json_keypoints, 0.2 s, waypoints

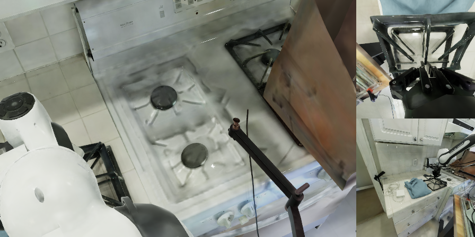R 206 427 95, 1 0 -100, 55 83 1, 8. Camera 19 -39 1013, 46 31 -83, 56 -83 0
{"arm": {"points": [204.6, 426.9, 214.5, 197.8, 415.3, 94.4, 213.6, 439.0, 94.6]}}

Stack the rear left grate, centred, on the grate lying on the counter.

{"arm": {"points": [203.8, 423.6, 198.5, 198.1, 415.0, 78.5, 209.2, 431.6, 78.4]}}
